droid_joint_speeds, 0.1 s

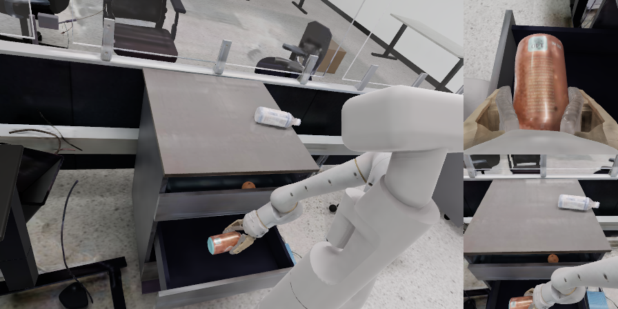R joints -3 21 46 136 66 16 -118, 311 51 -262, -4 63 -77, 100 7 0, 65. Camera -208 510 700, 65 -41 -64, -29 -91 29

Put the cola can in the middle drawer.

[-0.12, 0.23, 0.07, -0.05, -0.01, -0.14, -0.12, 0.86]
